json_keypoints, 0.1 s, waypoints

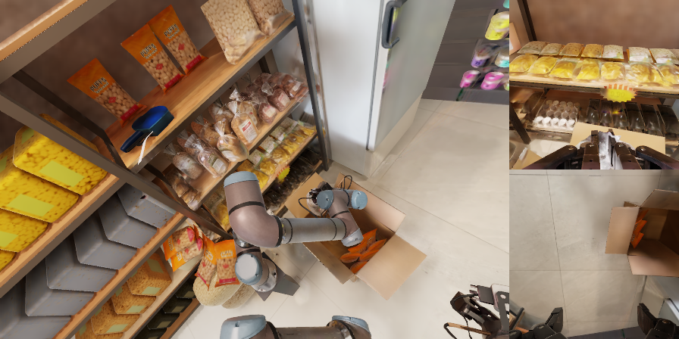R 369 -317 1105, 48 -1 -88, -1 100 -2, 88. L 490 318 743, -7 79 -61, 99 10 1, 13. Camera 165 -101 1802, 18 60 -78, 67 -65 -35
{"right": {"points": [311.7, -314.9, 1210.5, 370.1, -370.3, 1106.4, 368.9, -262.7, 1104.1]}, "left": {"points": [498.8, 223.4, 816.8, 506.5, 319.6, 743.5, 473.5, 316.2, 743.2]}}

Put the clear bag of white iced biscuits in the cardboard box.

{"left": {"points": [480.8, 185.7, 703.8, 485.6, 284.2, 633.5, 453.3, 280.2, 633.2]}}
